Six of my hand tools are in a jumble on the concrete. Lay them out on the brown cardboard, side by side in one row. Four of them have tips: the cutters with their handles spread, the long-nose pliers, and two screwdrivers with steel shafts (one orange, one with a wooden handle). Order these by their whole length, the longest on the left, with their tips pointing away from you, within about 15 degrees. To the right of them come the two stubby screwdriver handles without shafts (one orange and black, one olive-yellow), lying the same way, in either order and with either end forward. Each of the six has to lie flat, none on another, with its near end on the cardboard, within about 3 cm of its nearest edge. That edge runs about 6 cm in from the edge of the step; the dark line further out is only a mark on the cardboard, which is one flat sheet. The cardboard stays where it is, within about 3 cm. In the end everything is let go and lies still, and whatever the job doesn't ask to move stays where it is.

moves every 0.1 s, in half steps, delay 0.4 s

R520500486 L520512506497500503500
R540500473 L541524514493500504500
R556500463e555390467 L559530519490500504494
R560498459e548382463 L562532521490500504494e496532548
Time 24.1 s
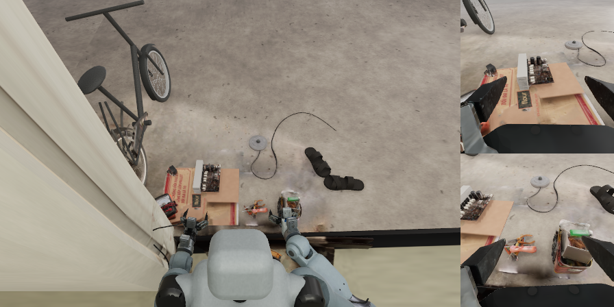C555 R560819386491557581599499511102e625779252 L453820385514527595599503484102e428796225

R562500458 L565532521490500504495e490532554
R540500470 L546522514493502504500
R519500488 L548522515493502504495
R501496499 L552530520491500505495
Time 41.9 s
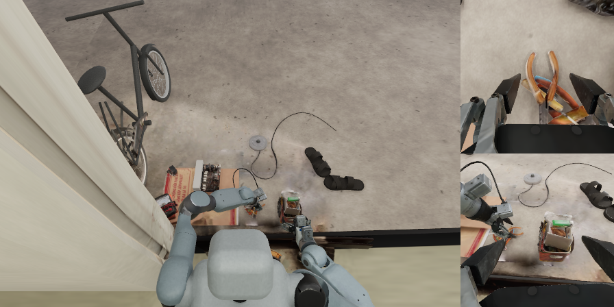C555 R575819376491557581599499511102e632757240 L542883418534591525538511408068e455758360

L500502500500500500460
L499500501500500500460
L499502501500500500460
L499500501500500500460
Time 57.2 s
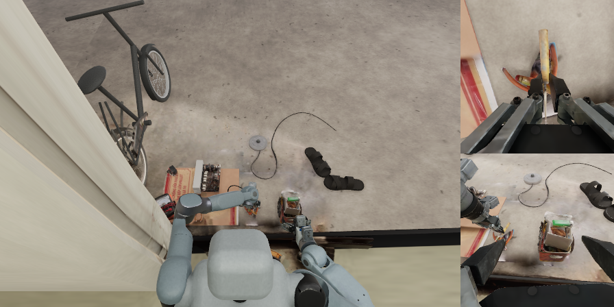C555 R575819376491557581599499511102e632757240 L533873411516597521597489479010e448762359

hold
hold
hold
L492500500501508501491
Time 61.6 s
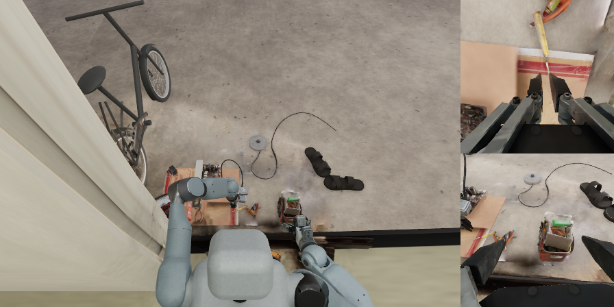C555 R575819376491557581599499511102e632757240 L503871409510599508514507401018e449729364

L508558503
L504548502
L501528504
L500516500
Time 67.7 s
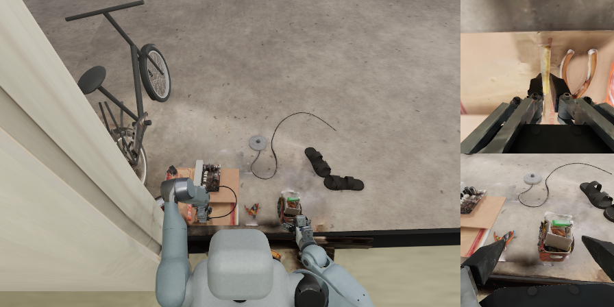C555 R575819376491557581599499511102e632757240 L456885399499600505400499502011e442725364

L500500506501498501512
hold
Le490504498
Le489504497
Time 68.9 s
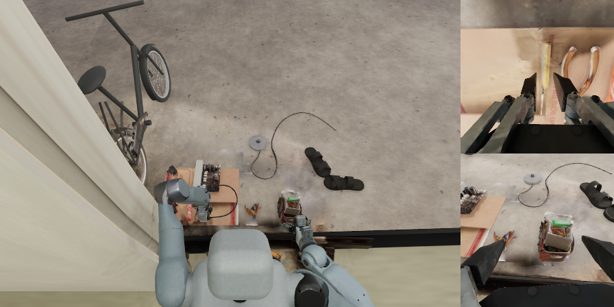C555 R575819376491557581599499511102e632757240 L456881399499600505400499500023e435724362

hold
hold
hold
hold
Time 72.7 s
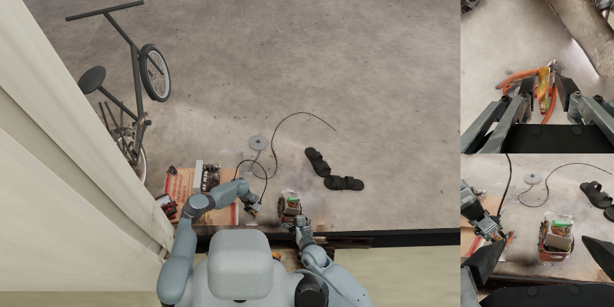C555 R575819376491557581599499511102e632757240 L533883401531594486442507419027e455763358

L501500499500500500486
L500500500500500500486
L500492500
L500484500
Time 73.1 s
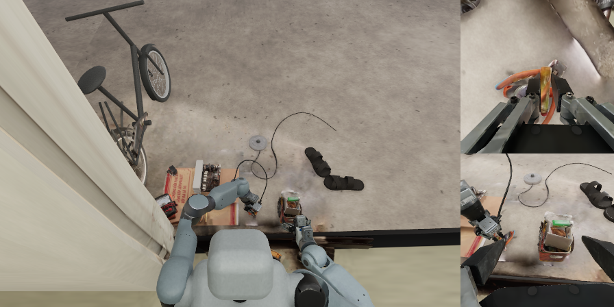C555 R575819376491557581599499511102e632757240 L534883401531594486442507418015e455764358

L501450501
L500422503
L501442504
L504478499
L503500494
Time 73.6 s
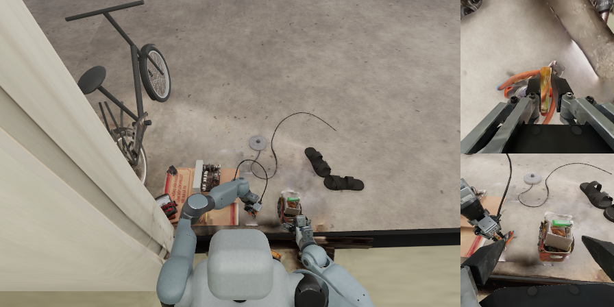C555 R575819376491557581599499511102e632757240 L533880400530594485443506418015e453762359

hold
hold
hold
L492502497504508502490
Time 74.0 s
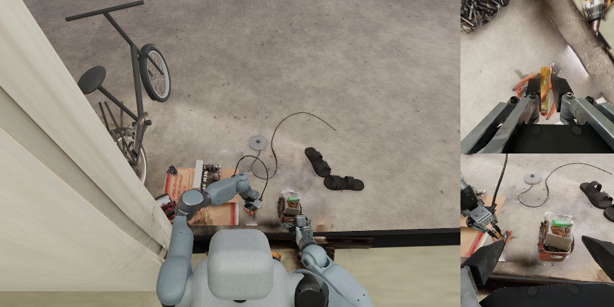C555 R575819376491557581599499511102e632757240 L534872401531594486442507418015e450758360

L482502495506516503490
L468500489508526506490
L456500489511534506490
L457502486511538506490e474488502
L457502486510536507490e476492501
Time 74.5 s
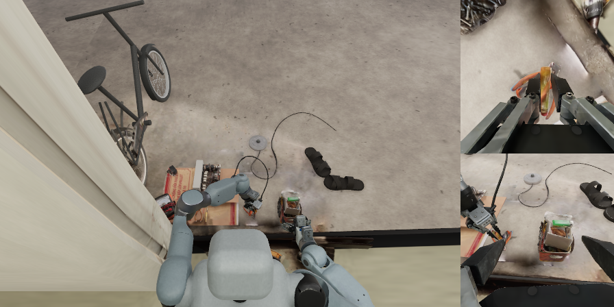C555 R575819376491557581599499511102e632757240 L532873400529595486438508422015e449757361

L461500482507536507490
L459500483508538509490
L457500486508538509490
L457500486507538507490e477490499
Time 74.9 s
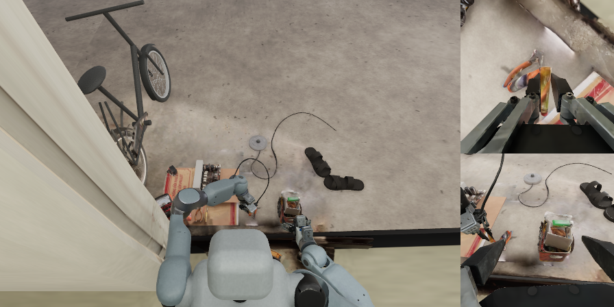C555 R575819376491557581599499511102e632757240 L523874398521597487420509440015e445753361

L455502488507538507490e476496498
L458502482504536507490
L459506481503538509490
L457510486503538509490
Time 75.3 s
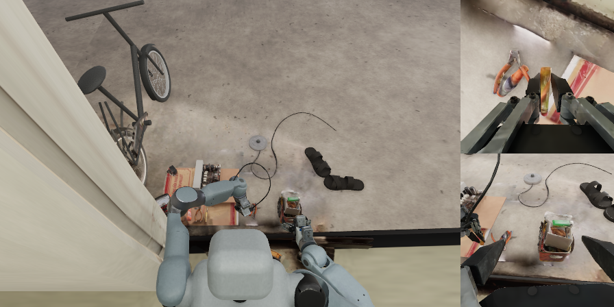C555 R575819376491557581599499511102e632757240 L514874396511599489406507465015e442751362

L468536489503528506490
L476558492501520504490e504542490
L489558491500510503490e507552487
L499546496
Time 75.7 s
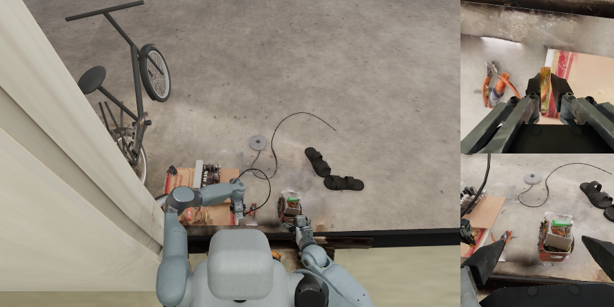C555 R575819376491557581599499511102e632757240 L505875392502599489400501492015e440751361

L504524502
L500512503
L499504501500500500514
L500502500500500500514
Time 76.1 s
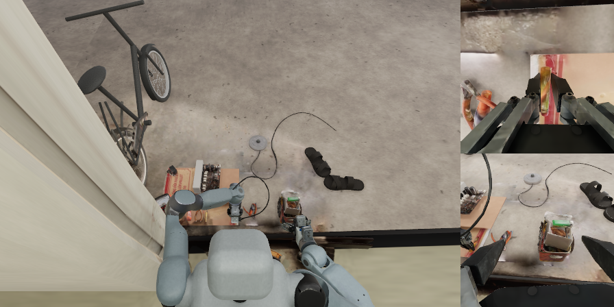C555 R575819376491557581599499511102e632757240 L502886391500600490400500501015e441756360

L500500500500500500512
hold
hold
hold
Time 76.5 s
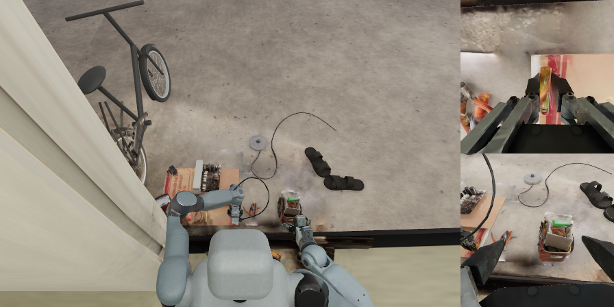C555 R575819376491557581599499511102e632757240 L502887392500600490400500500024e442757360

hold
L500484500
L500468500
L500432503e467472503
L501406501e459458503
L508434503
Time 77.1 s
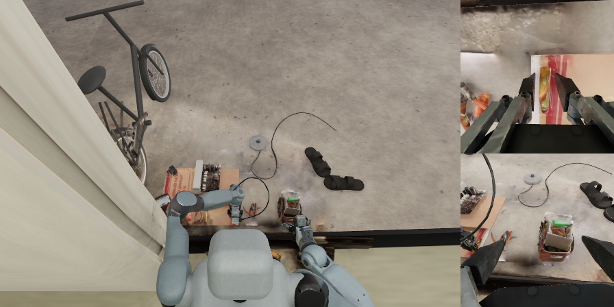C555 R575819376491557581599499511102e632757240 L502887391499599490400499500027e440756360

L510476502
L500500494
L499500496
L500500497
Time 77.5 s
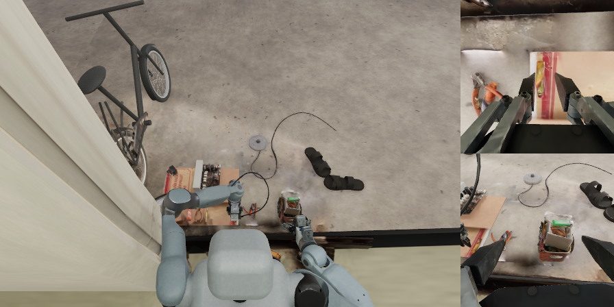C555 R575819376491557581599499511102e632757240 L502873392500600491400500500027e436752360

hold
hold
L507500502499494499500e504500502
L524502508500480497500e515496505
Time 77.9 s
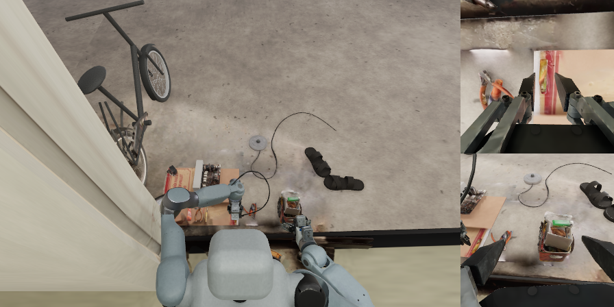C555 R575819376491557581599499511102e632757240 L502873392500600490400500500027e436750361

L543500522503462494500e530490508
L554498534504450493500e539486510
L552496549507442496500e545482510
L544494555507440499500e549482508
L535492555507446499500e545484507
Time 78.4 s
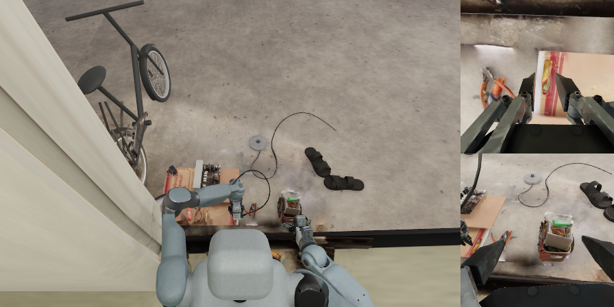C555 R575819376491557581599499511102e632757240 L507873392504599490401502485027e439749361

L520492550507456502500e535486505
L509494536506474503500e524492502
L504496518504490502500e510496502
L501498507
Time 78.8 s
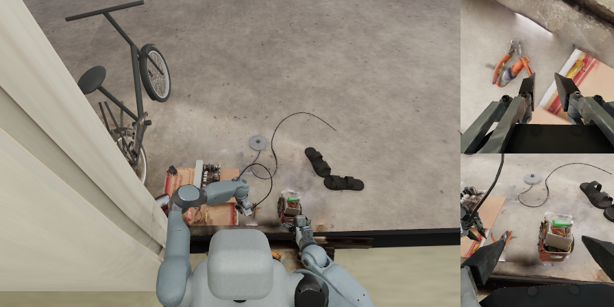C555 R575819376491557581599499511102e632757240 L517872401510599496416506445027e446747363

hold
hold
hold
hold
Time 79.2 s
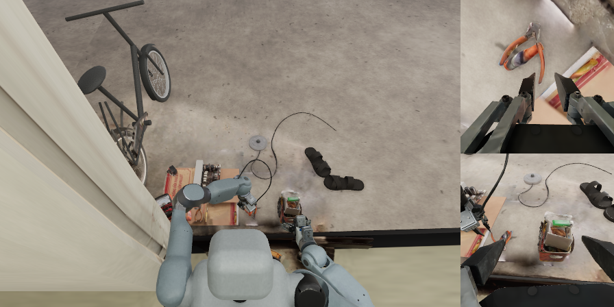C555 R575819376491557581599499511102e632757240 L518872405508600500423506436027e450746363

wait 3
L503514500500498500500
L504530499499496499500
L504550496497494500500
L504560496499492501500e515562486
L506552497e510560485
L504540496
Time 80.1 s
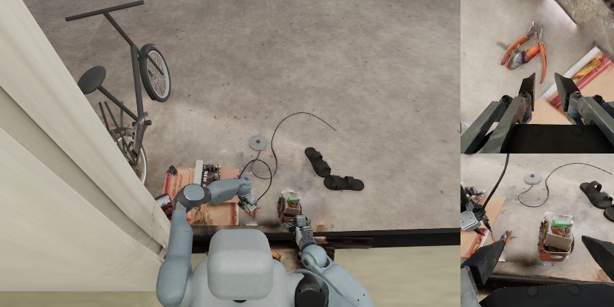C555 R575819376491557581599499511102e632757240 L519874405509600500424507435027e451748363

L503522503
L501514501
L500506503500500500473
L500502500500502500473e493514496
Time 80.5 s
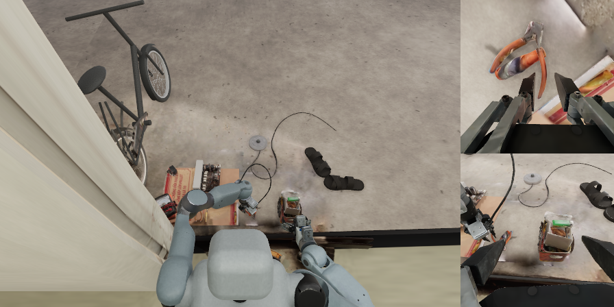C555 R575819376491557581599499511102e632757240 L520884404508600500426506433027e454756361

L499502501500502500483e493512496
L500502497499498499493
L500502497500498500493
L500500500500500500493
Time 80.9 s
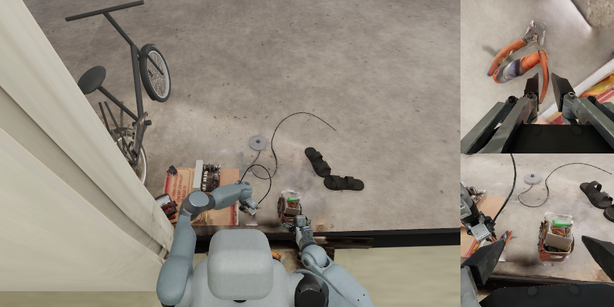C555 R575819376491557581599499511102e632757240 L520885405508600500426506433008e454759360

L499492501
L499484501
L500454503
L503428500
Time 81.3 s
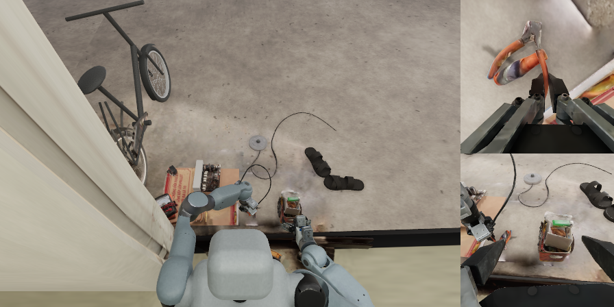C555 R575819376491557581599499511102e632757240 L520885405509600500426506433008e453759360

L477420502e438464507
L449426499e418466501
L445454497
L466474499
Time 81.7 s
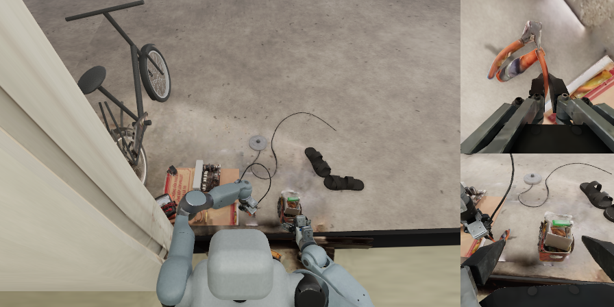C555 R575819376491557581599499511102e632757240 L519878405508600499427506432008e449756361

L479490495
L479492501
L482492501
L484492501e480506494
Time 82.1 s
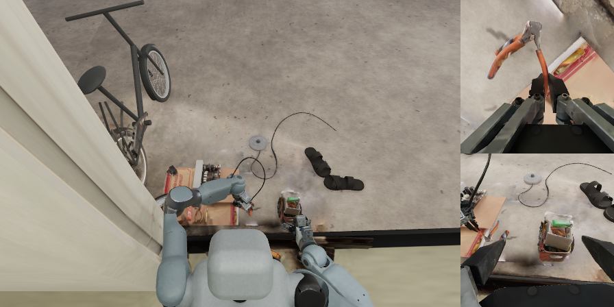C555 R575819376491557581599499511102e632757240 L510868405509600499427506432008e438750361

L487494501e480508494
L490496498
L490496498
L489494500
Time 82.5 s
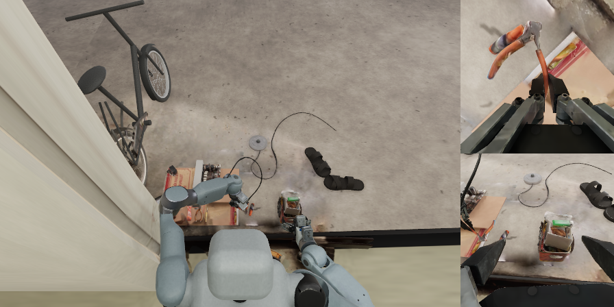C555 R575819376491557581599499511102e632757240 L505867405508600500426506433008e433749361

L494494503
L499496501
hold
hold
